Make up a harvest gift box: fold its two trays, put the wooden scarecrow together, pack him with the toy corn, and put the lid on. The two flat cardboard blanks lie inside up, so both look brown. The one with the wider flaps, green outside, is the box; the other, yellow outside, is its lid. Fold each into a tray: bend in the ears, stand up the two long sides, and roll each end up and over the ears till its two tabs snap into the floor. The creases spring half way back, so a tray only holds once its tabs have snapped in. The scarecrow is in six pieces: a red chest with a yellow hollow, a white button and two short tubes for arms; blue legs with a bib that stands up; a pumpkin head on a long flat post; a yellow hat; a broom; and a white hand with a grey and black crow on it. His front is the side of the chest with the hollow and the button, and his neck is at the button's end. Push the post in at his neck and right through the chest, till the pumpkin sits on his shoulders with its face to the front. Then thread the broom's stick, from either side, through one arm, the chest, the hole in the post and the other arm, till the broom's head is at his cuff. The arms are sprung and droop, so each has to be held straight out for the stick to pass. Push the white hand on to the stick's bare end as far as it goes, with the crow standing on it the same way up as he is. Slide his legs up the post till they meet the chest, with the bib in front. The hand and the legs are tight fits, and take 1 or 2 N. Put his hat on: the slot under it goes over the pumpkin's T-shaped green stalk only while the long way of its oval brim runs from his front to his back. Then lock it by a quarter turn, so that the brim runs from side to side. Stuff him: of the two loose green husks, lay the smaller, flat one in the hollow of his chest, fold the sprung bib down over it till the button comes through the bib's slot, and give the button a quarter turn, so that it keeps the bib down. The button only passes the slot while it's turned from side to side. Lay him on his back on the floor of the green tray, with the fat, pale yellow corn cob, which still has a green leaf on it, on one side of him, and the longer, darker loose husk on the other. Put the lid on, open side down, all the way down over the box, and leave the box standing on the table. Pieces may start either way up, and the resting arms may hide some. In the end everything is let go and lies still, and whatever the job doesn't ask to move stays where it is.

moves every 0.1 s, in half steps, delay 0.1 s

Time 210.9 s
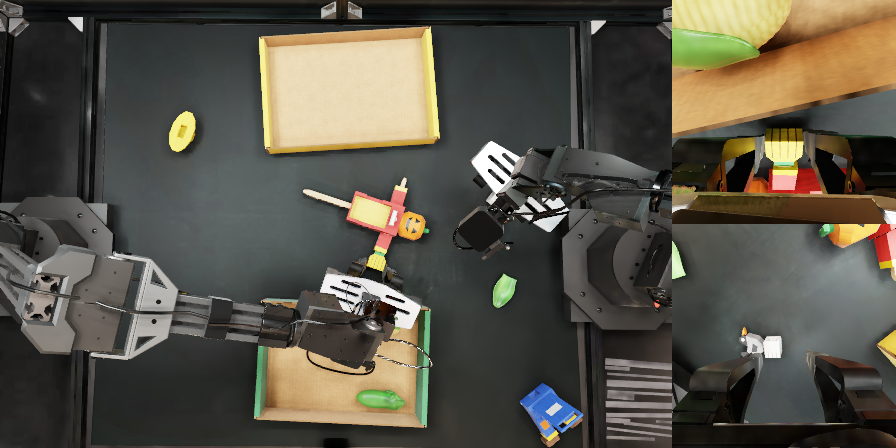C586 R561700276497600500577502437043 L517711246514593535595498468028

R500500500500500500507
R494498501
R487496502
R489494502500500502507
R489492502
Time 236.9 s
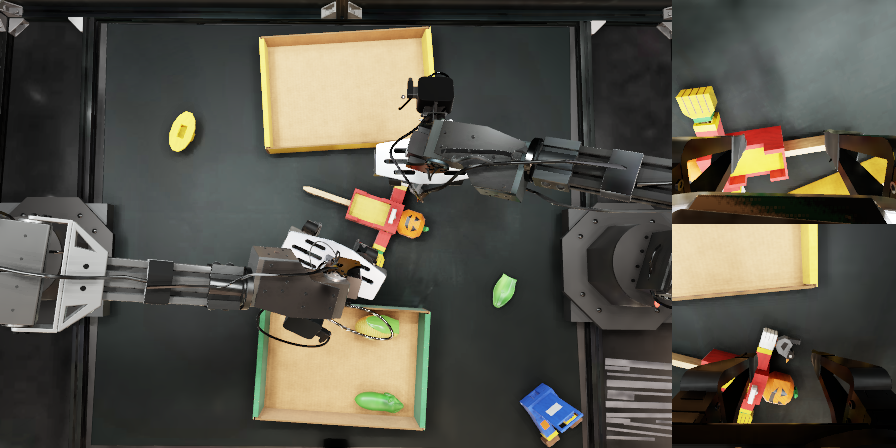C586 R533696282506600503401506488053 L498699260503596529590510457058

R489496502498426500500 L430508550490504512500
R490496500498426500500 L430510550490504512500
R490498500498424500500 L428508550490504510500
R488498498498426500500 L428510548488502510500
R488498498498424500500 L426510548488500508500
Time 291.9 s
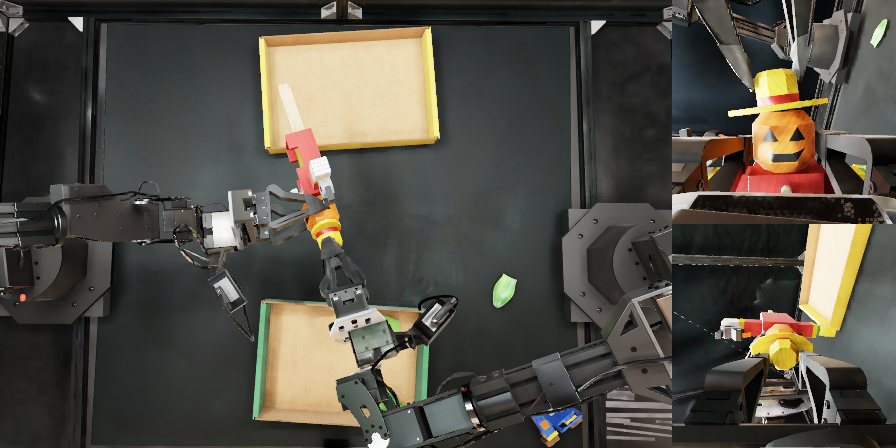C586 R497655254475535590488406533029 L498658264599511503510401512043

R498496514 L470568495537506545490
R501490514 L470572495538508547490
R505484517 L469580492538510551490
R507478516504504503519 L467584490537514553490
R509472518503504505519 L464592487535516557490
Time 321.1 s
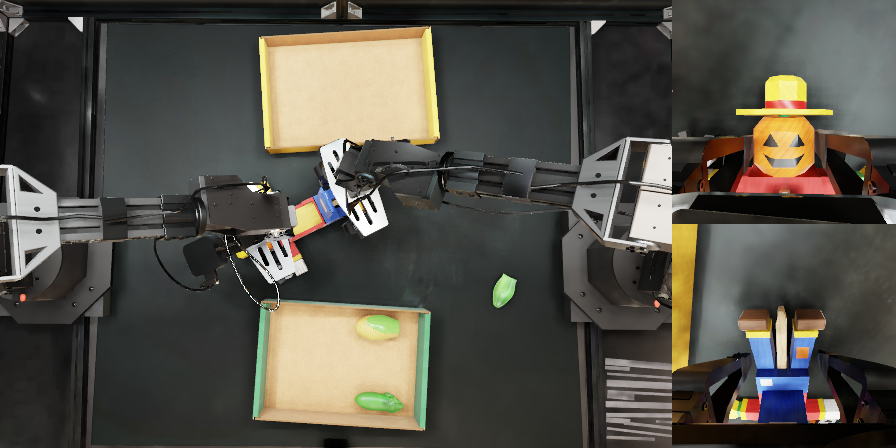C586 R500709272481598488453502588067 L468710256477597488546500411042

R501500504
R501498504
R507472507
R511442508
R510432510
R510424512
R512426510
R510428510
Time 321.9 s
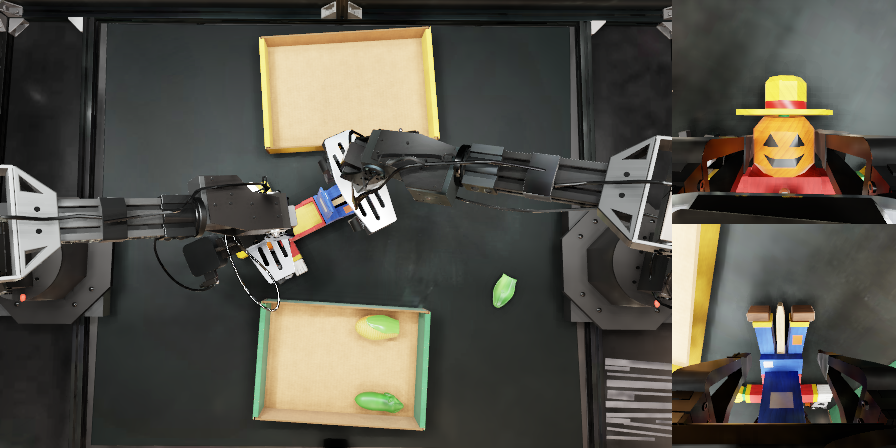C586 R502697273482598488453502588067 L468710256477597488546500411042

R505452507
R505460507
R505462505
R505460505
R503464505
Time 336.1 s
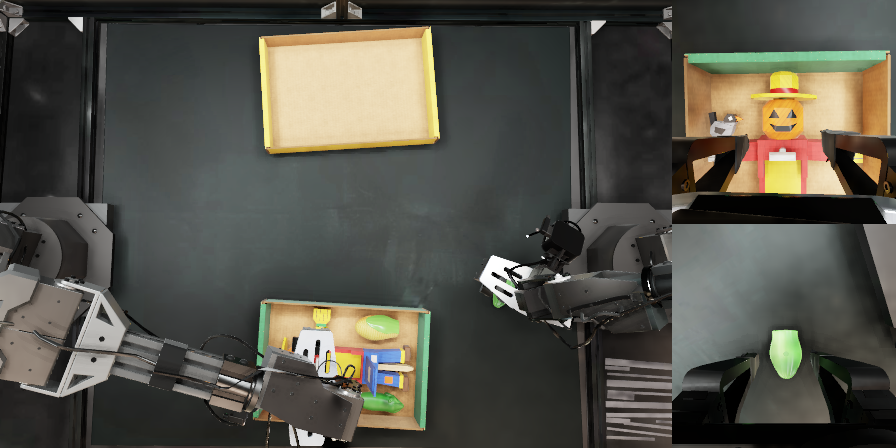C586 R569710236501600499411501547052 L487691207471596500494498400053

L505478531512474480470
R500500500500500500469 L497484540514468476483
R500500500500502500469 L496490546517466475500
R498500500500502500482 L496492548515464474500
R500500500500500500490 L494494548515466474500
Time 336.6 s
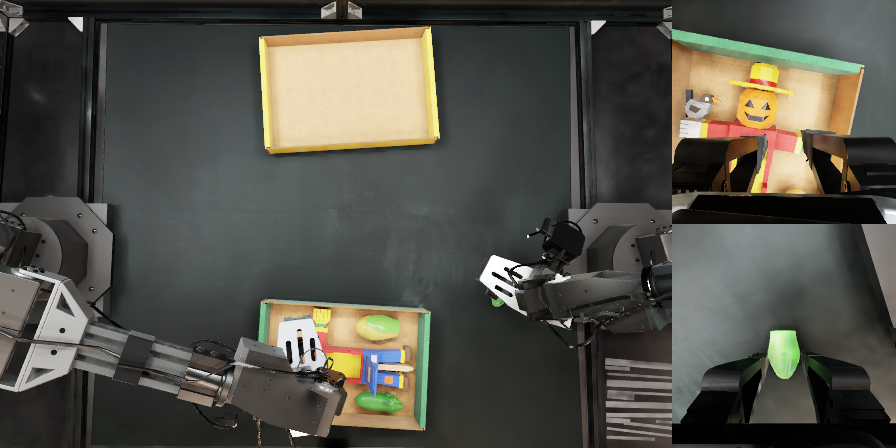C586 R569710236501600499412501547032 L486690215486599506518509402024

R498498500500500502490 L493492550513466472500
R500500500500500500489 L493494552511466472500
L495494552510466469500
L495496552508468469500
L493498552505468470500
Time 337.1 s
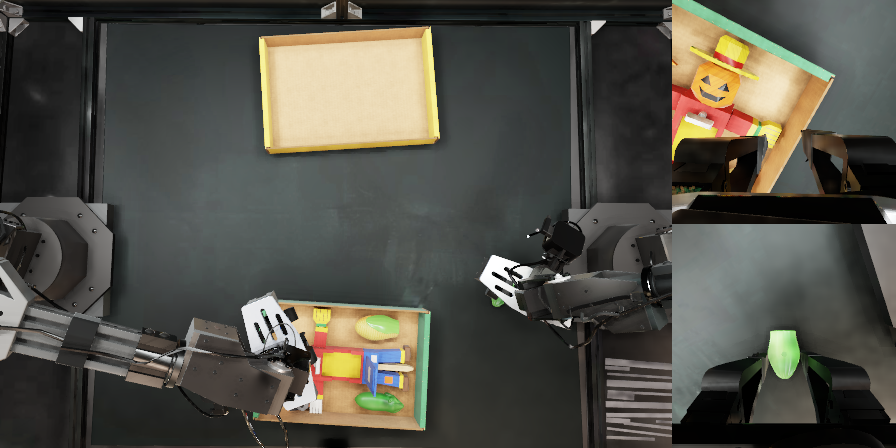C586 R569710236501600499412501547032 L484690226504599513545510411024

L493498552503468470500
L492498554501466470500
L492500554502468468500
L495500552500468467500
L493500552497468469500
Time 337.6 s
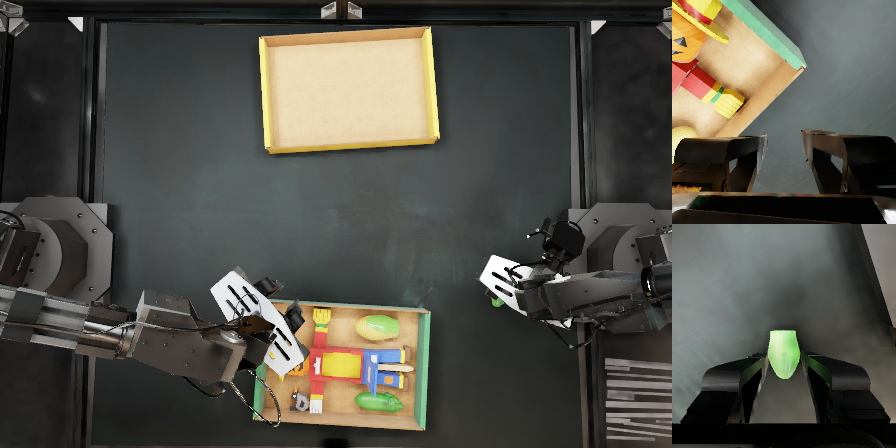C586 R569710236501600499412501547032 L482690237522596518568498426024

L493500552493468470500
L493502552491470470500
L498500536494480479500
L499500530495482481500
L499500528493482482500
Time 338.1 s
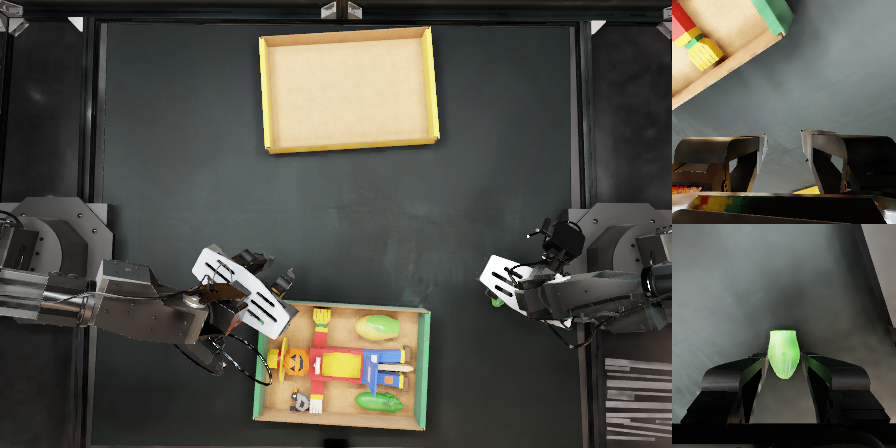C586 R569710236501600499412501547032 L480690246535591519579481442024

L497502530493482482500
L500500522494486487500
L501500518496490489500
L501502514495490491500
L501502516494488489500
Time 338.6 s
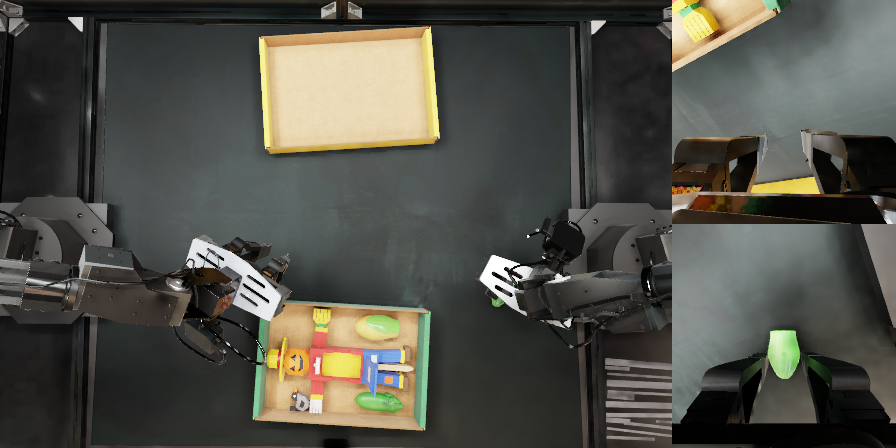C586 R569710236501600499412501547032 L479690251542589519582472451024

L499502516494488489500
L499500518494488491500
L499502518495490491500
L502502513497492493500
L504500503
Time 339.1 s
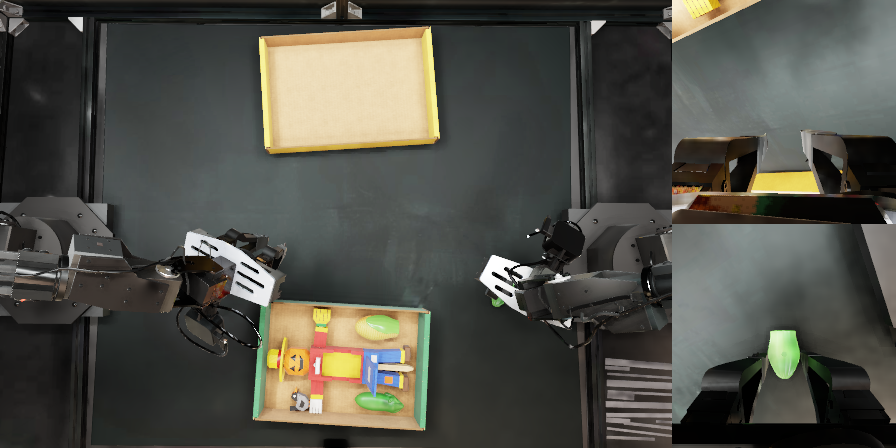C586 R569710236501600499412501547032 L479690255546587520584465458024

L504502501
L504502501
L504502499
L504502499
hold
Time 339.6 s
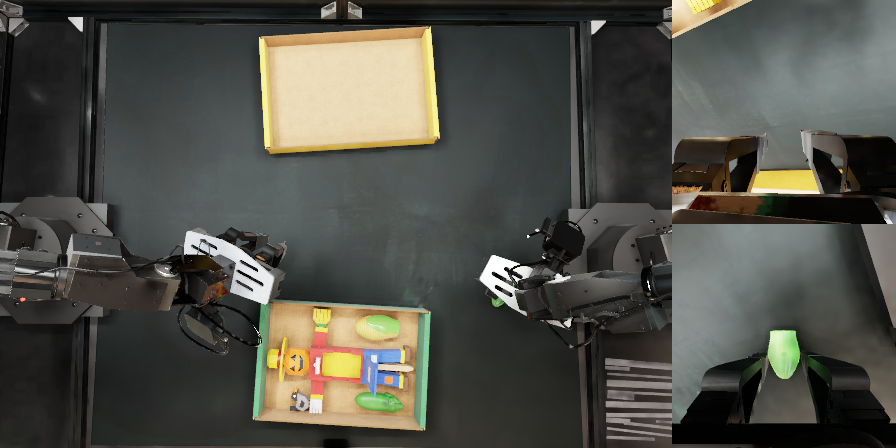C586 R569710236501600499412501547032 L479690255547586520584464459024

hold
hold
hold
L497502518493490493500
L492502535485478483500
L489502549482470476500
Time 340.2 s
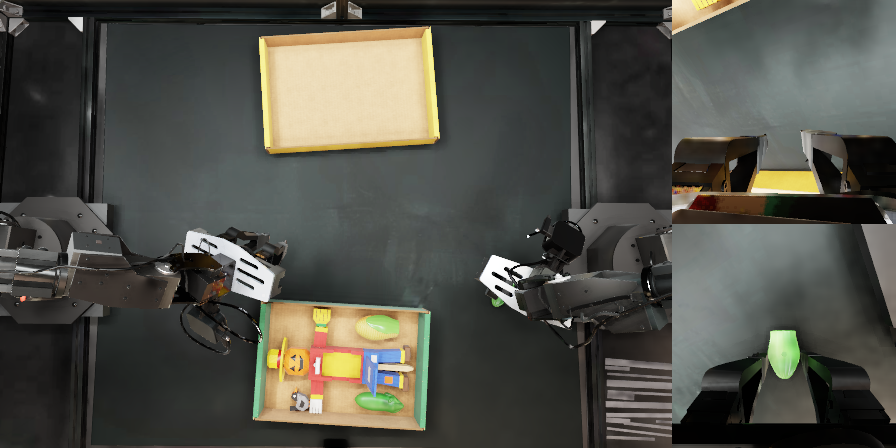C586 R569710236501600499412501547032 L479690257549585519585459466024

L489498549480470474500
L488498547480472476500
L488498547480472476500
L488500547478470476500
L488498545478470476500
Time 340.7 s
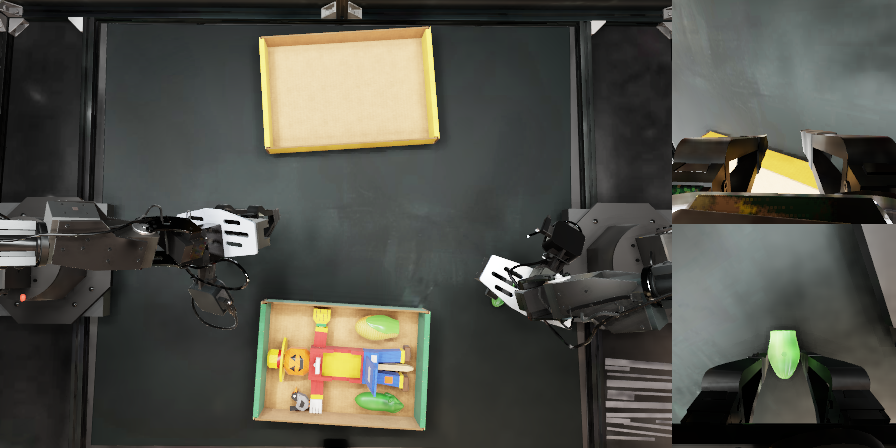C586 R569710236501600499412501547032 L476691268559578519580440496024

L488500545478472478500
L488500545475472479500
L488498545475472479500
L488498545473470479500
L488498543471470479500
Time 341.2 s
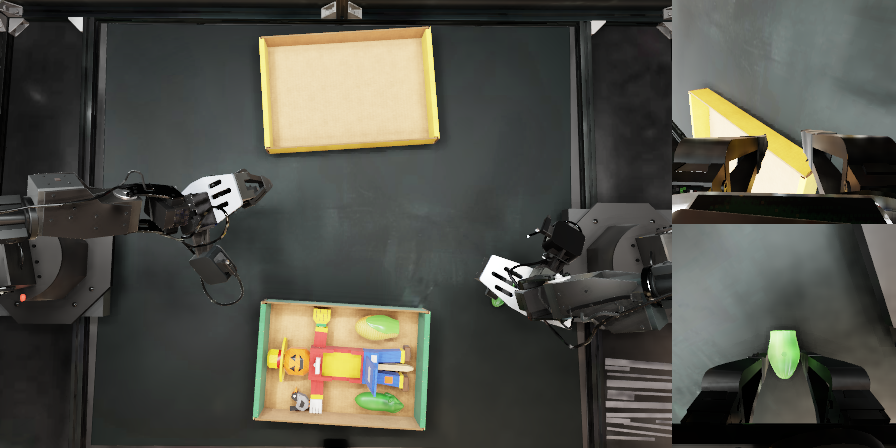C586 R569710236501600499412501547032 L474691279567572519568430524024

L488500543471472481500
L488500543471472481500
L488502543471476483500
L487506540470478485500
L487508540470478485500
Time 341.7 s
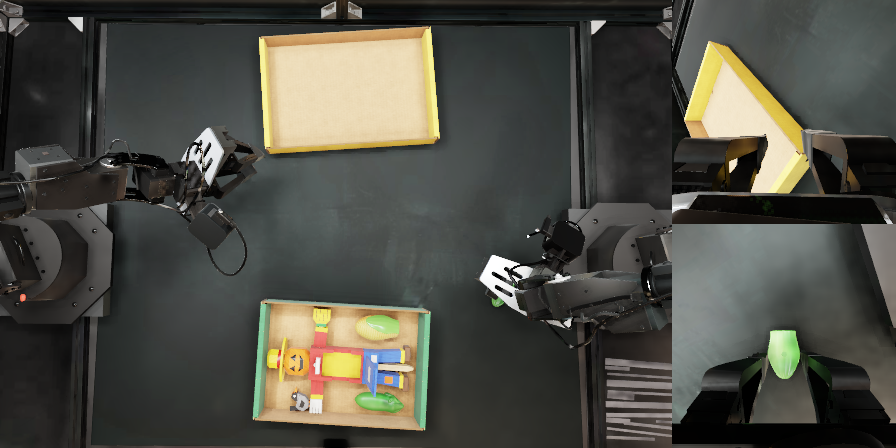C586 R569710236501600499412501547032 L472690289573565519547431555024

L487508538470478485500
L487508538468476484500
L487508538466476484500
L489506541466476484500
L492506543467478482500
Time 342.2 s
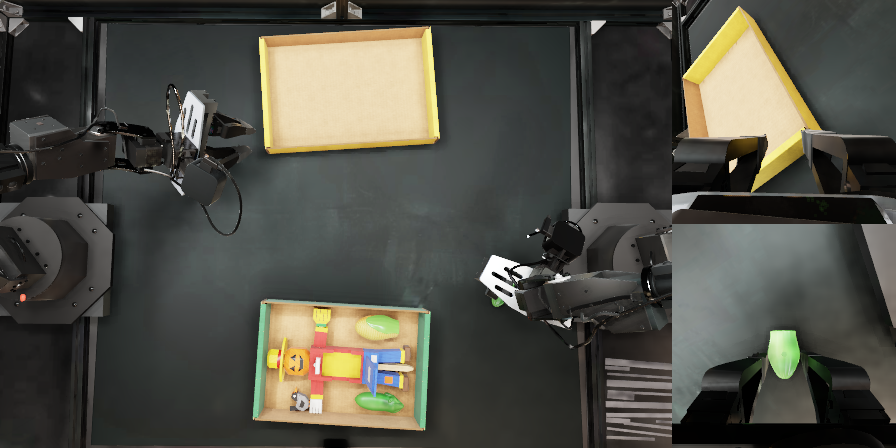C586 R569710236501600499412501547032 L468692298577561517527444578024

L496504546467480482500
L498506546466480484500
L496510546466482484500
L496512546466482484500
L496514546464484485500
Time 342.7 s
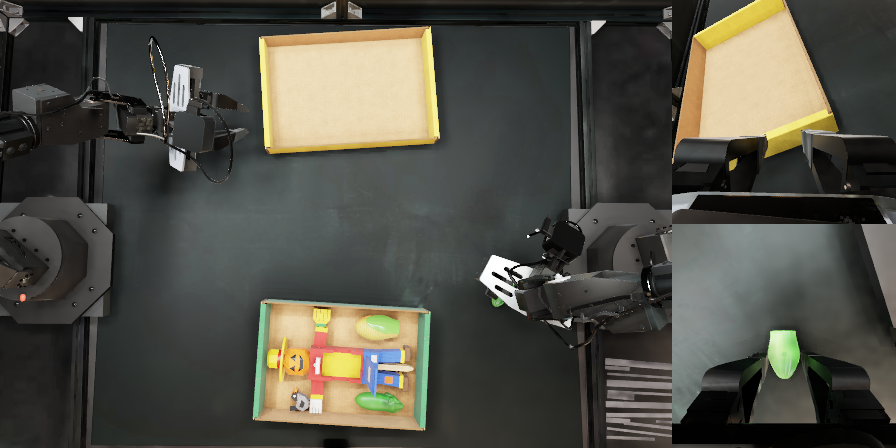C586 R569710236501600499412501547032 L465696307581557513507467594024

L497514542466486486500
L498514536472490487500
L499510530477492490500
L503504519487494494500
L503500517491496494500
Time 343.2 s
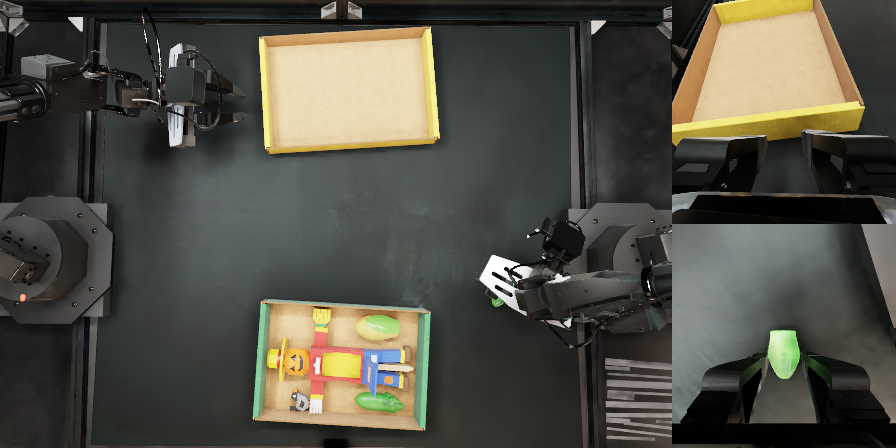C586 R569710236501600499412501547032 L464700313584554509497489599024

L503500517491496494500
L500500520489496492500
L500500520489496492500
L500502520489496494500
L501500518493496495500
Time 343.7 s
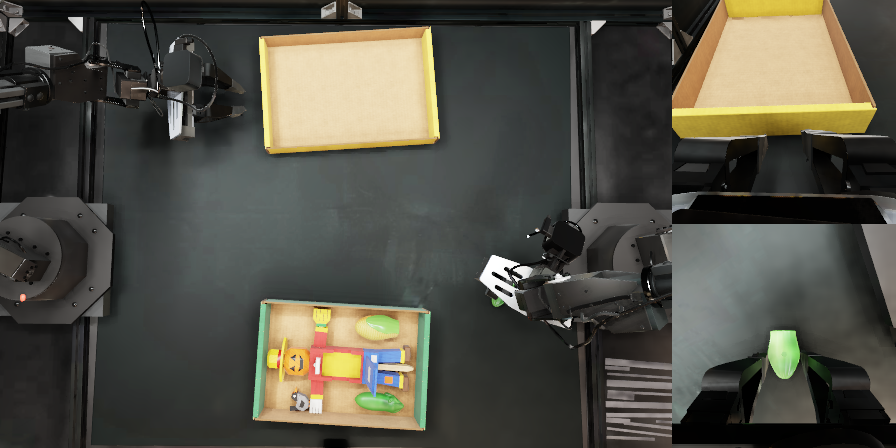C586 R569710236501600499412501547032 L463702316586551506493500600024

L503496515
L505494509
L505492507
L505492507
L503492509
L503494507
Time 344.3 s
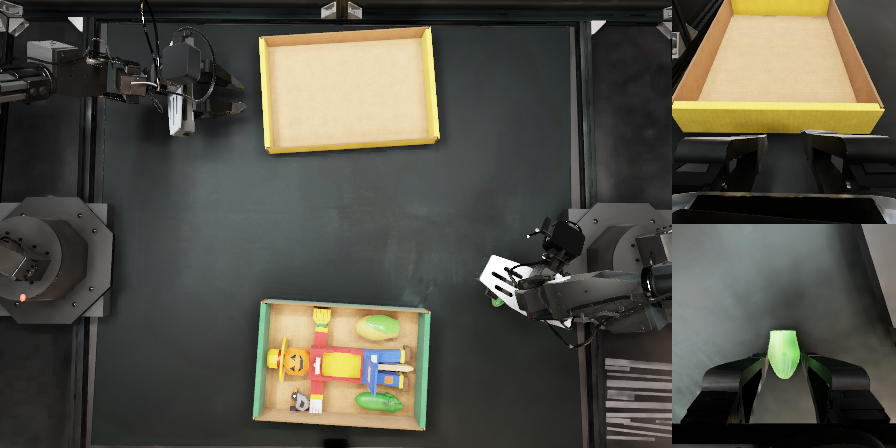C586 R569710236501600499412501547032 L463702317586551506492502600024

L501496504
L502498502
hold
hold
hold
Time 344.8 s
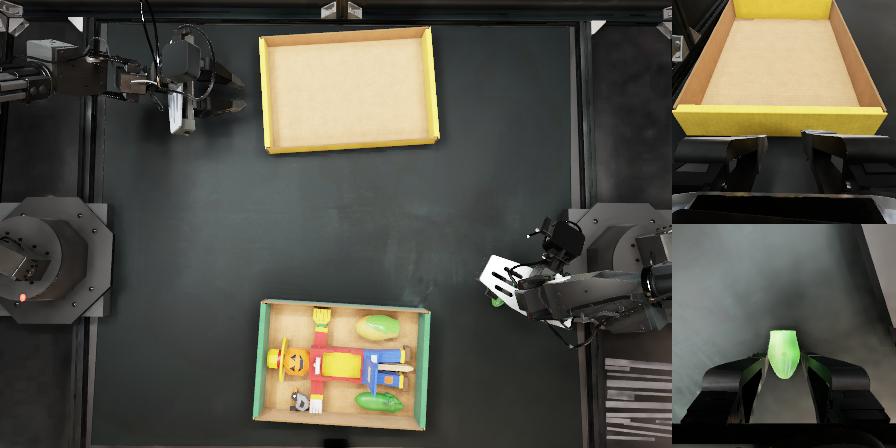C586 R569710236501600499412501547032 L464702318586550506492502600024

R500470500
R500440500
R498448500500462502490
R496474497500424502490
R496490497500406500490
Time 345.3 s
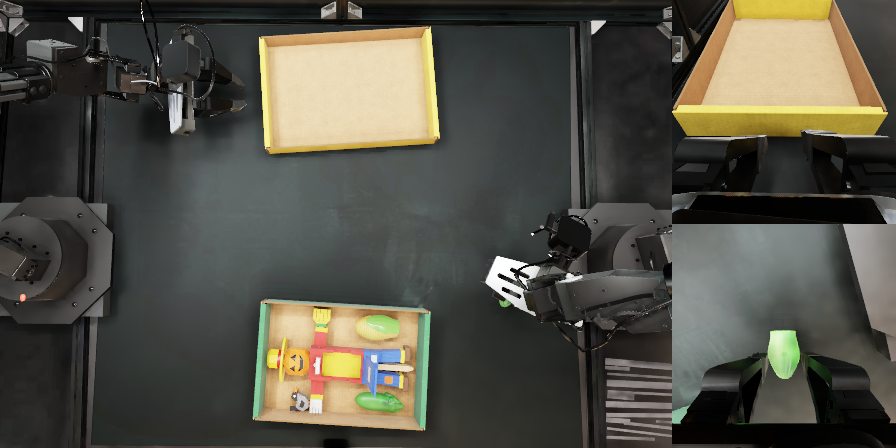C586 R570704236501600499404501526032 L464702318586550506492501600024

R493494495500402502490
R495496495500400500490
R495498495500400500490
R465476482500422502490
R435456468499446504490
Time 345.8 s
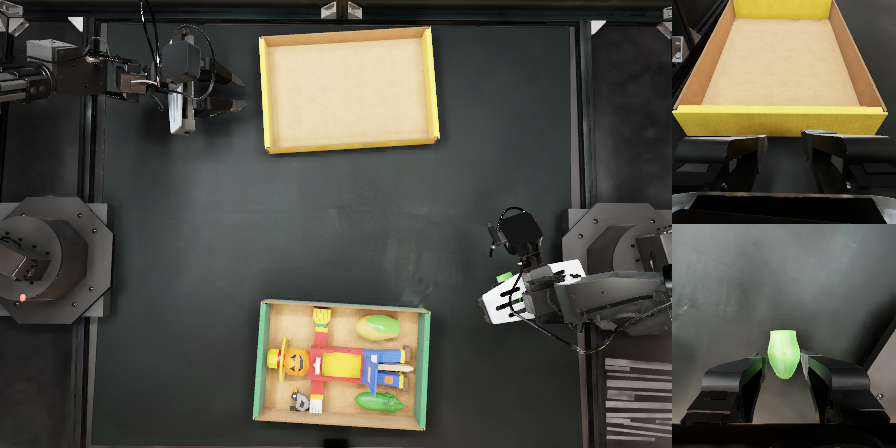C586 R568702236502600501412502453032 L464702318586550506492501600024

R414442460499456504490
R408438457499458506490
R406434455499458506490
R405432455499458506490
R401432452499460506490
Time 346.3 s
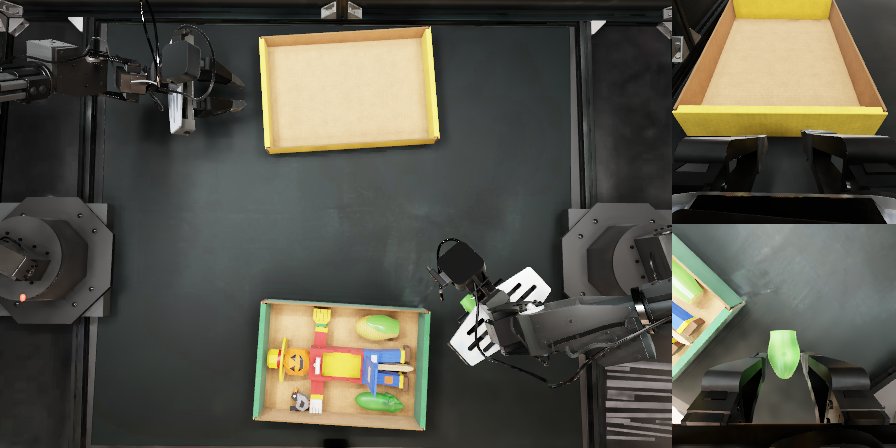C586 R550690228499600501433500426032 L464702318586550506492501600024

R399428451499460506490
R401428452499460506490
R401426452499460508490
R407442453499462506490
R414454456499466504490
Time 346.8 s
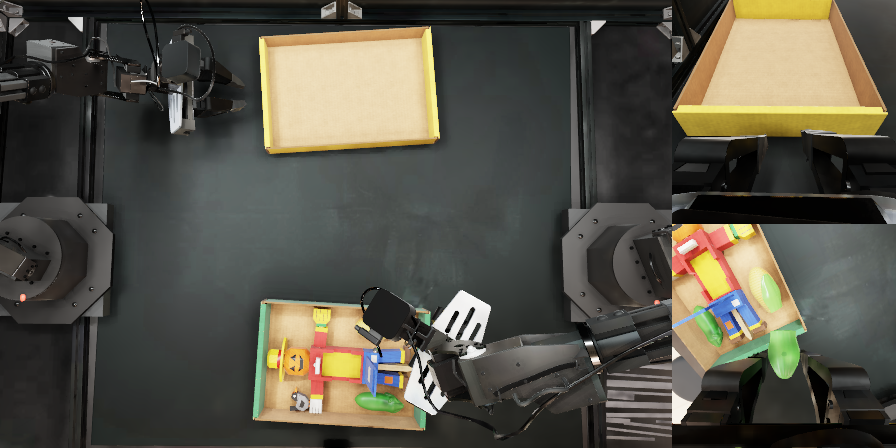C586 R529677219497600501458500409032 L464702318586550506492501600024

R429466463500472502490
R429478463500472500490
R426484458500470498490
R434486462500474500490
R434490462500472500490
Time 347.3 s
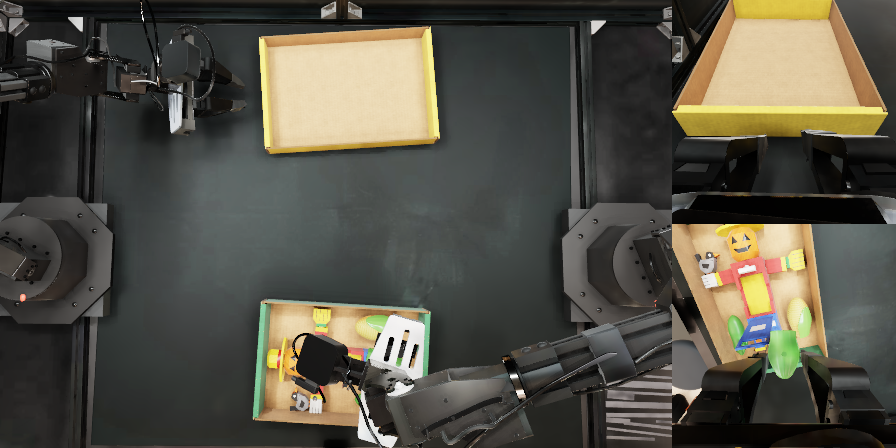C586 R514676212501600503479503402032 L464702318586550506492501600024

R428494459498470502490
R431494463498474502490
R456514472497484504490
R479532482497492506490
R490542486497496506490
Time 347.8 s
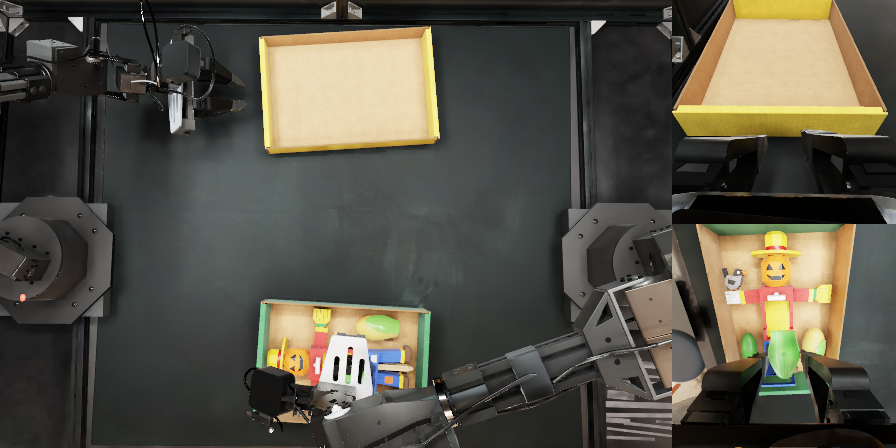C586 R503681207502600503494503400032 L464702318586550506492501600024

R496542489
R497536491
R499526492
R499518492
R497510491
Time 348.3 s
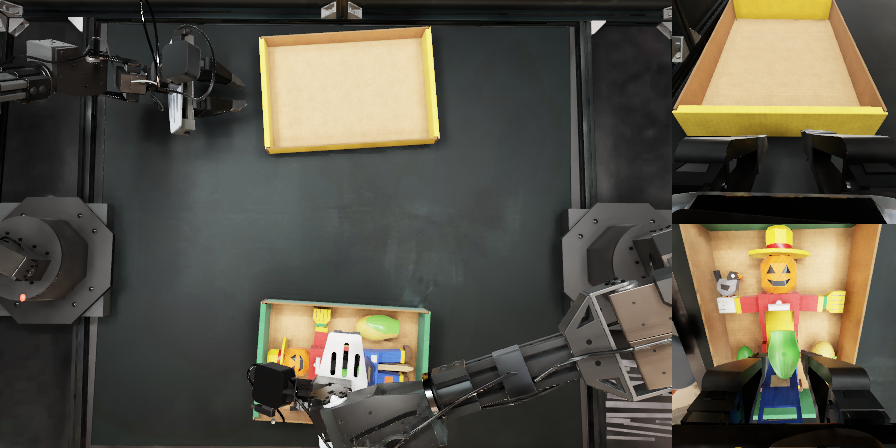C586 R503692207502600503494503400032 L464702318586550506492501600024

R497504493
R497504493
R499504494
R497502493
R497504493
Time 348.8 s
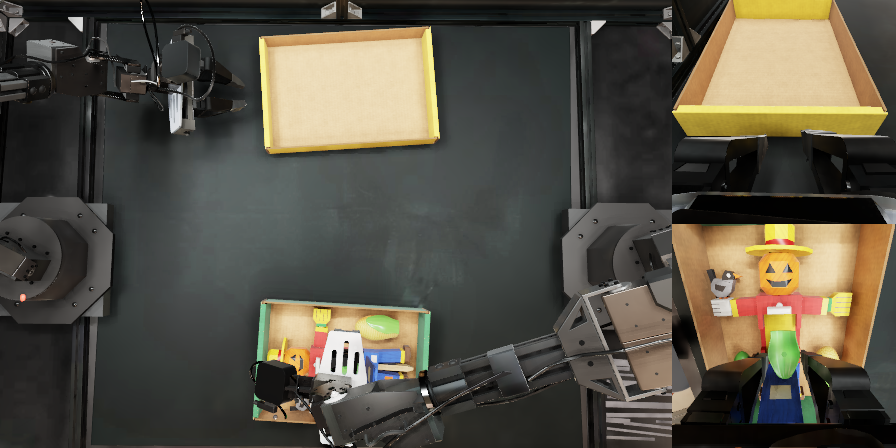C586 R503695207502600503494503400032 L464702318586550506492501600024

R497498493
R497492493
R497486493
R497486493
R499488496
R499488496
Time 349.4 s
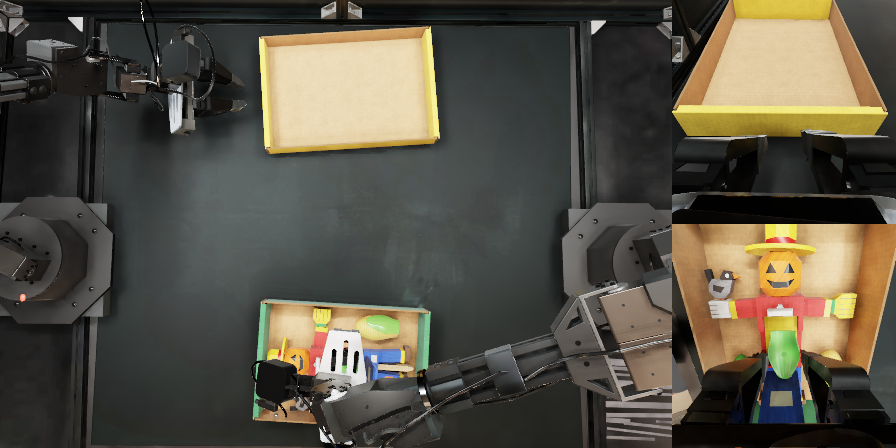C586 R503697207502600503494503400032 L464702318586550506492501600024

R499488496
R499488496
R498488498
R498492500
hold
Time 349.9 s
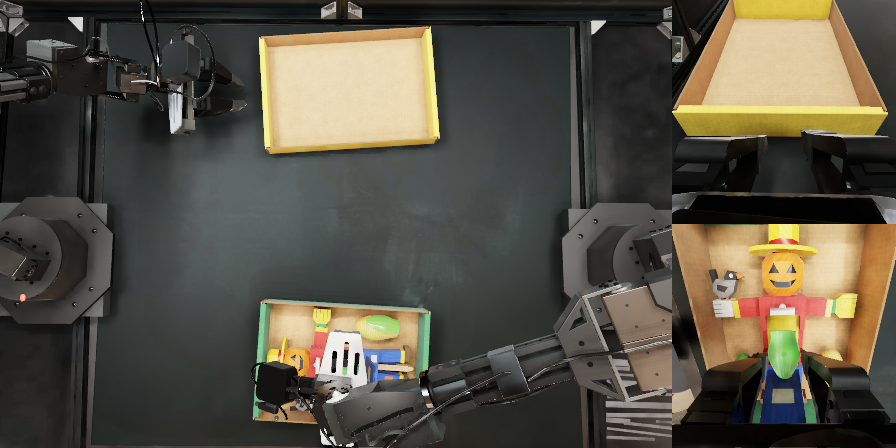C586 R503696206501600502495502400032 L464702318586550506492501600024

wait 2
R498510500
R498520500
R498526502
R499528504
R501532504
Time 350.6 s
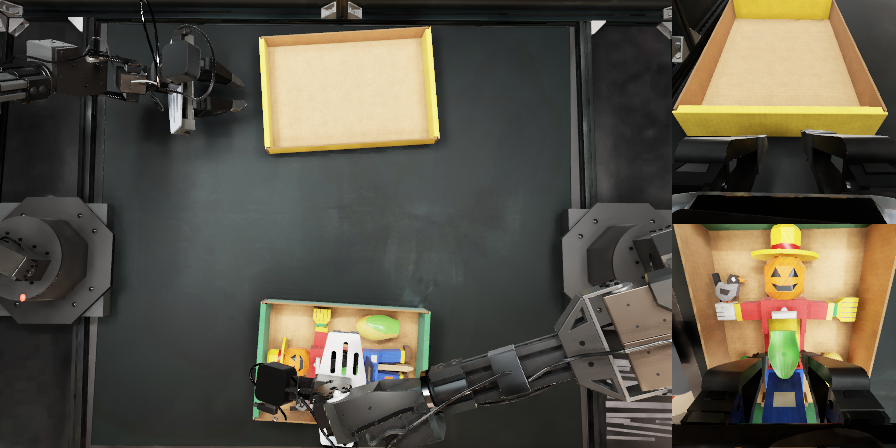C586 R502696206498600501495501400032 L464702318586550506492501600024

R501538504
R503538507
R503536507
R505536507503502494490
R505532507503502494490
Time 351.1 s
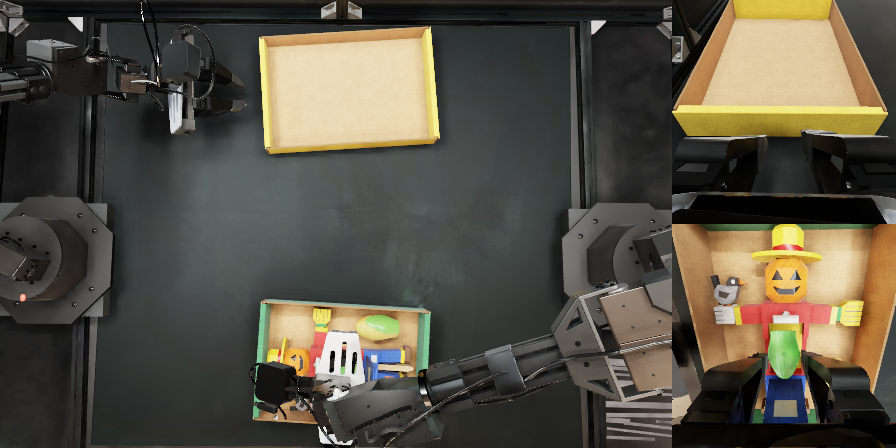C586 R501699206498600501495501400032 L464702318586550506492501600024

R505528507
R505524509
R505524507
R505524507
R503518507
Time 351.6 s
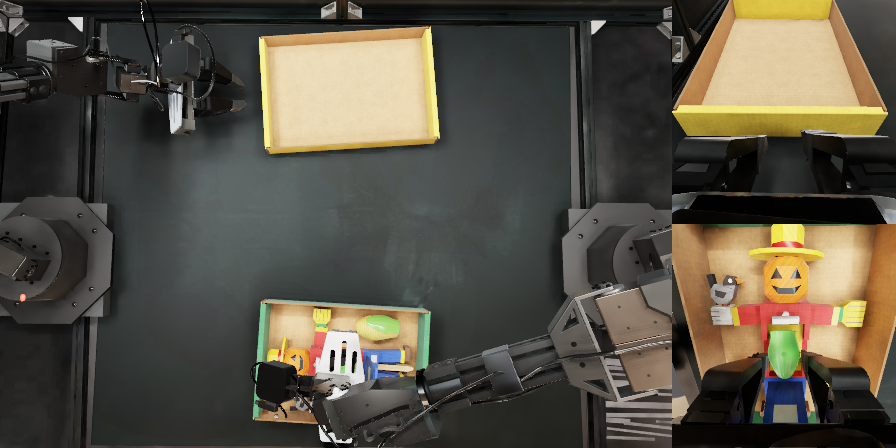C586 R502701206499600502495502400032 L464702318586550506492501600024

R501512506
R499506504
R500504502
hold
hold
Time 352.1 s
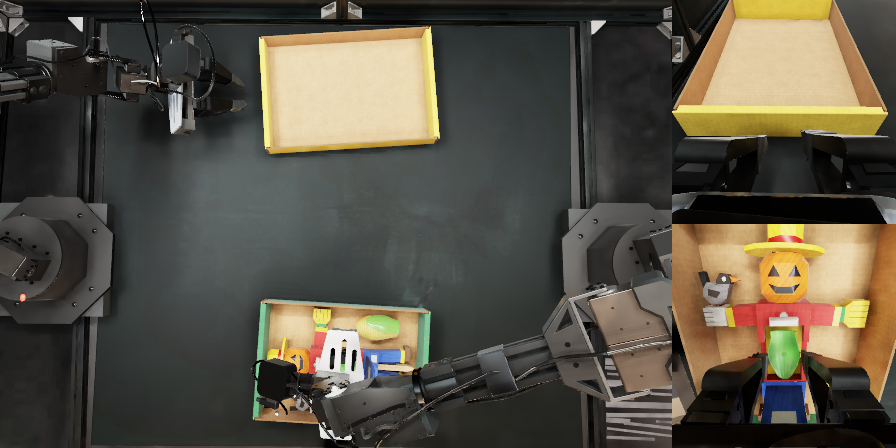C586 R502703206500600502495502400032 L464702318586550506492501600024

hold
hold
R500500500500500500514
R500500500500500500512
R500500500500500500508
hold
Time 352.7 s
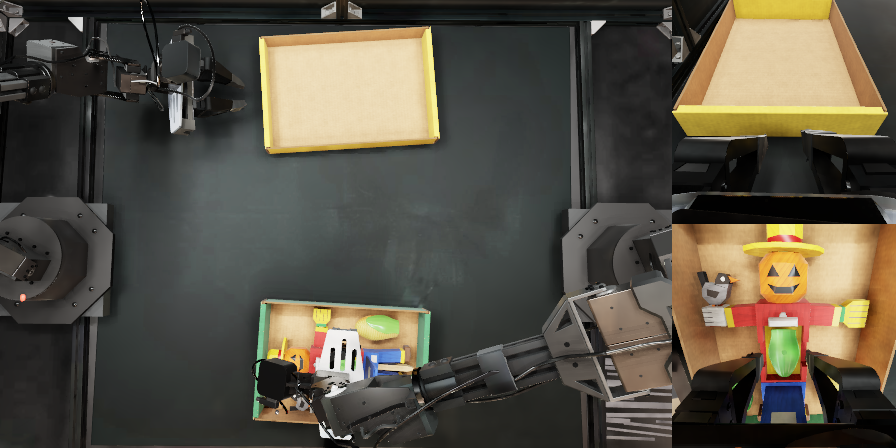C586 R502703206500600502495502400042 L464702318586550506492501600024

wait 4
R500484500
R500470500
R513448498500500502515
R523430496497500504515
R519440495497500506509
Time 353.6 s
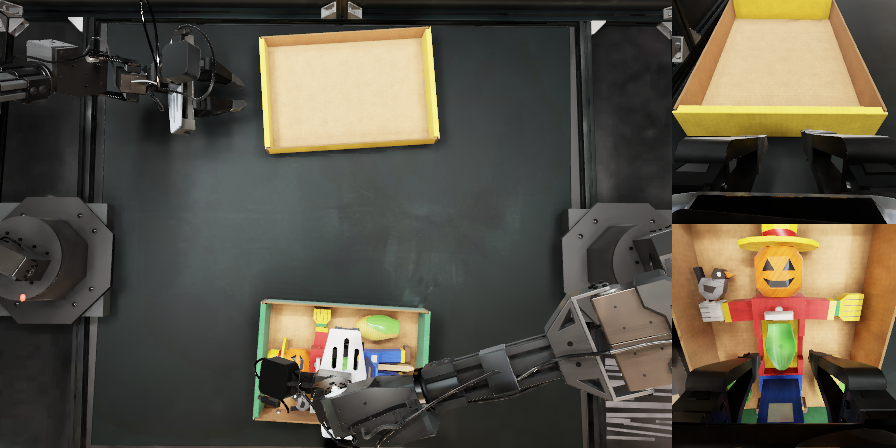C586 R504698207502600503494503400056 L464702318586550506492501600024

R512464492
R506482491
R504484491
R502484490
R502484490
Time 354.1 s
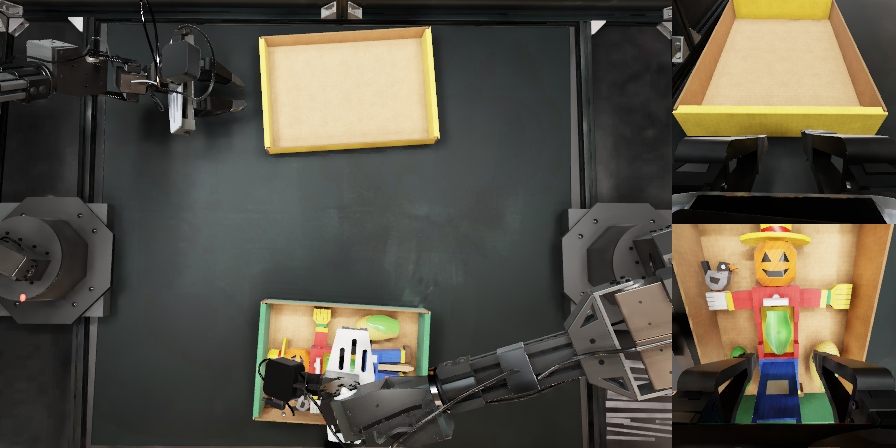C586 R505695207501600503494503400057 L464702318586550506492501600024

R501488492
R501492496
R500496498
hold
hold
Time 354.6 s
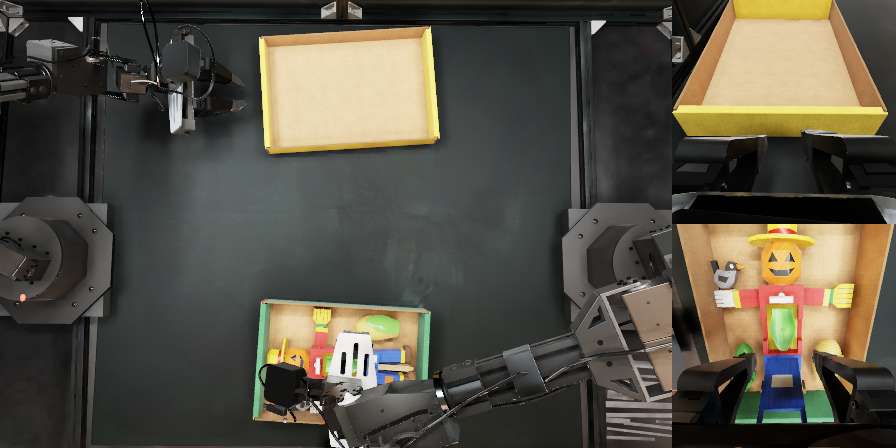C586 R505694206500600502495502400057 L464702318586550506492501600024

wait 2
R520484500
R539468497
R558452494
R572448495
R556462496500498500477
R535480498500498498477
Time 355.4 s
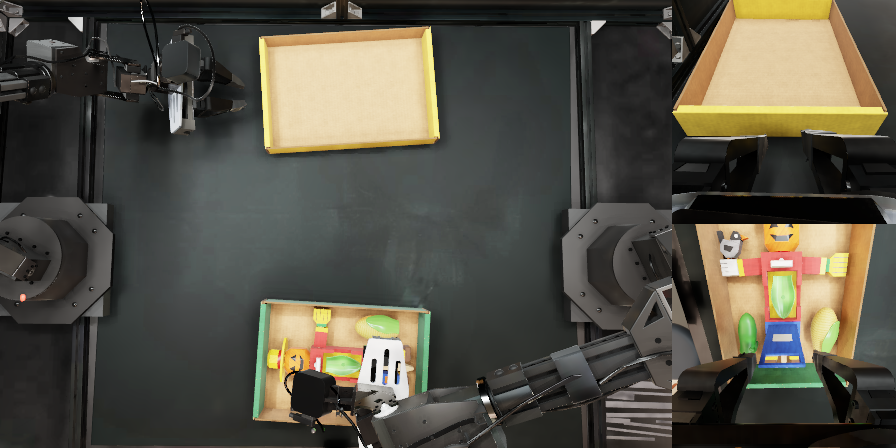C586 R517684205499600502495501400048 L464702318586550506492501600024

R516498503502500498486
R506504503
R502506502
R498506502
R498504502
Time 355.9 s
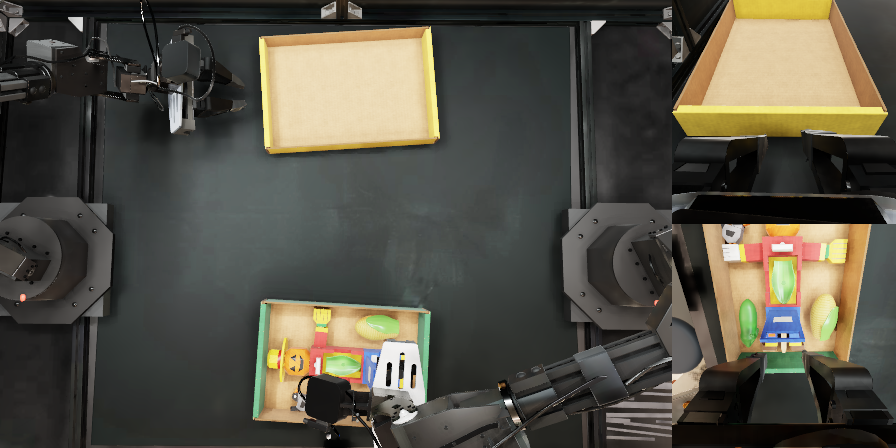C586 R519683205499600502495502400035 L464702318586550506492501600024

R498504502
R500506502
R498504502
R500504500
R500504500
R471500503
R442496504
R419500508
R412506513
R441506512
R444518508
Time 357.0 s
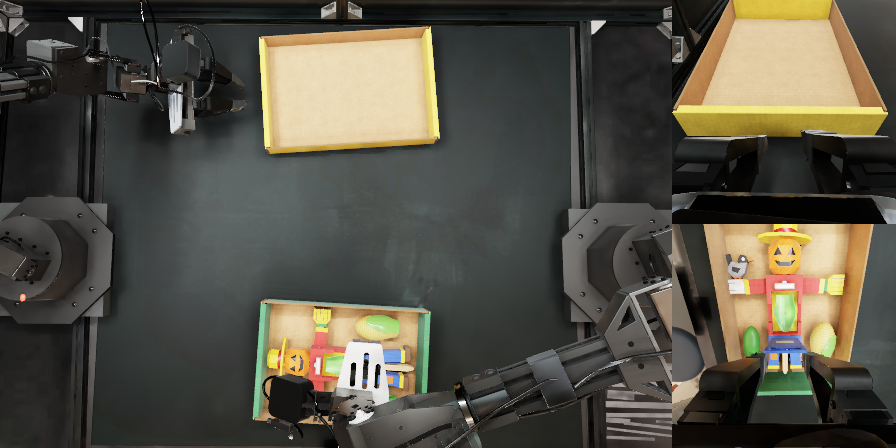C586 R506684206500600503495503400035 L464702318586550506492501600024

R440524508
R450522507
R460524509
R464524508
R466526506
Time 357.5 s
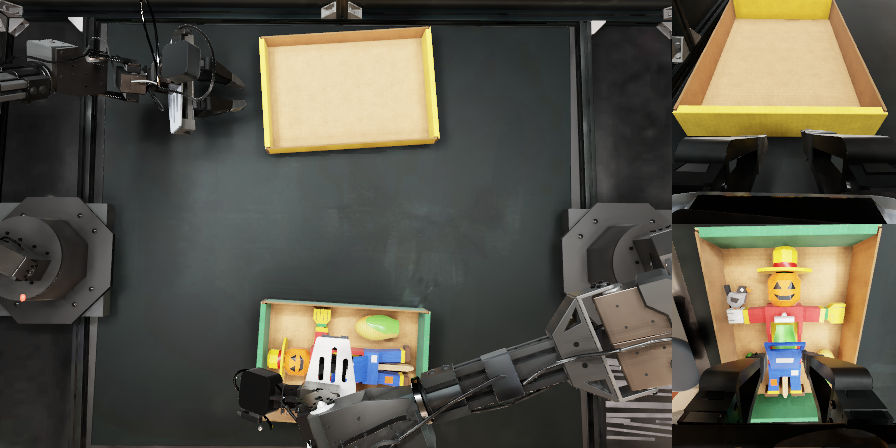C586 R497689206501600503495503400035 L464702318586550506492501600024

R470522507
R477520506
R481514507
R485512505
R485514503
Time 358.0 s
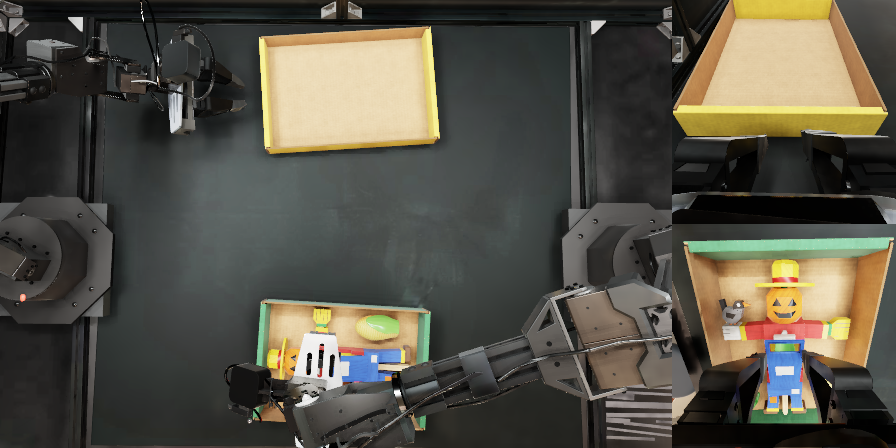C586 R494694206501600503495503400035 L464702318586550506492501600024

R485512505
R485510505
R484506507
R487500506
R489496504
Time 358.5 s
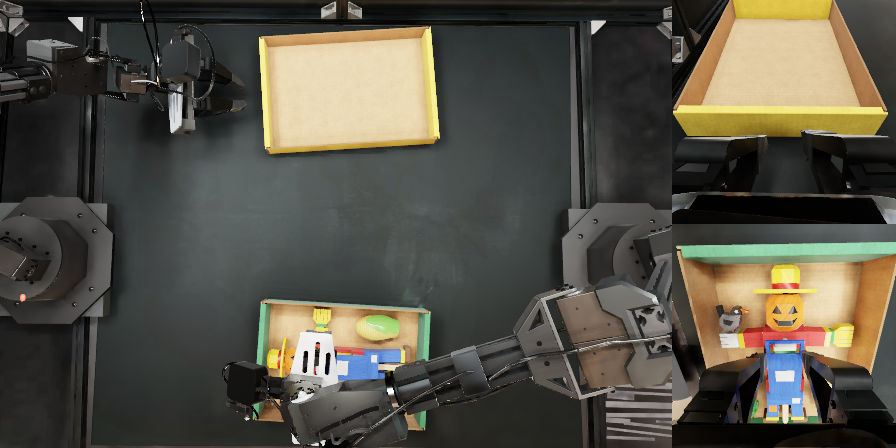C586 R493697206501600503495503400035 L464702318586550506492501600024

R493498505
R491496503
R493498505
R493496505
R497500504
hold
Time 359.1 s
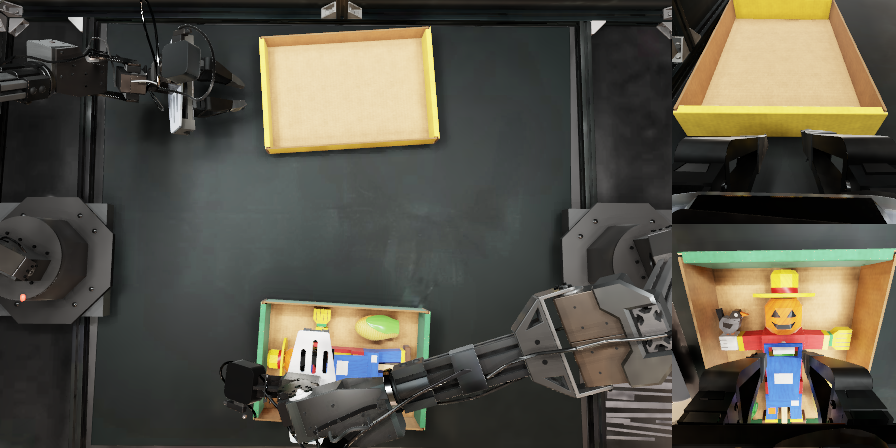C586 R492696207500600503495503400035 L464702318586550506492501600024

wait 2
R500506500
R498512500
R500512500
R502514502
R504514503
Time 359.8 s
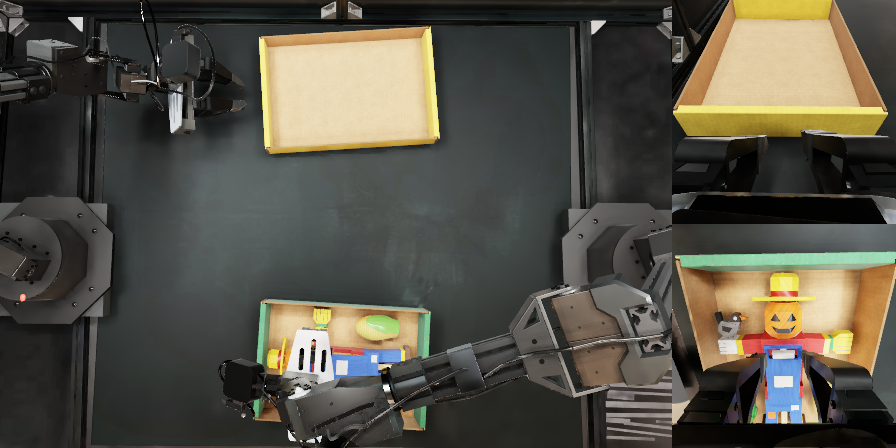C586 R491698207499600502495502400035 L464702318586550506492501600024

R506518501
R508522503501500496500
R509518504
R509514504
R508508501
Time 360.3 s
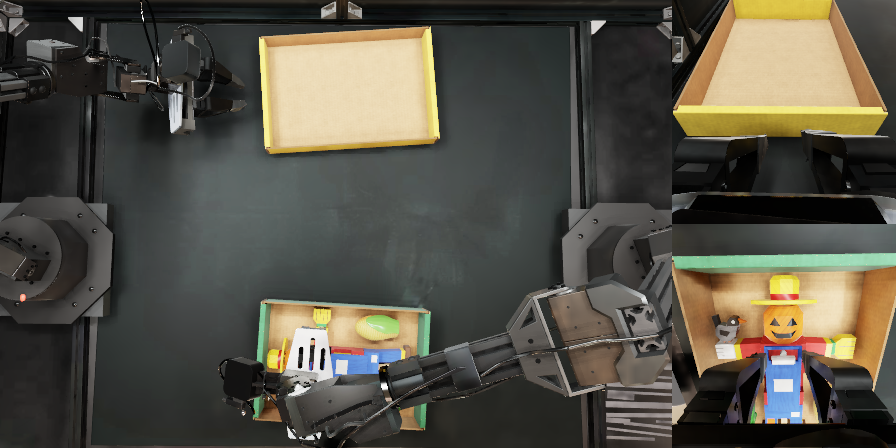C586 R491700207499600502495502400035 L464702318586550506492501600024

R508508501
R508508501
R508504501
R508506501
R504504501
R504502503
R504502501
R504502501
R500498500
R498490502
R500492500
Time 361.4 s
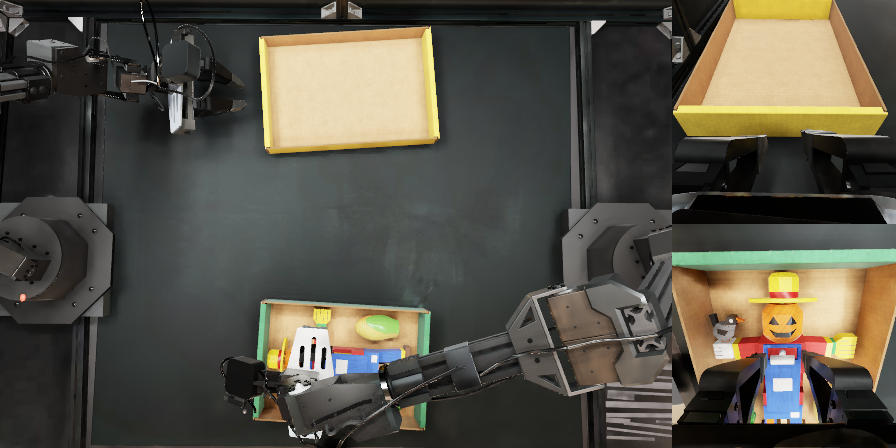C586 R491700207500600502495502400035 L464702318586550506492501600024

R498494500
R496494499499500504480
R494494499499500504480
R494492501500500502489
R496492501500500502491
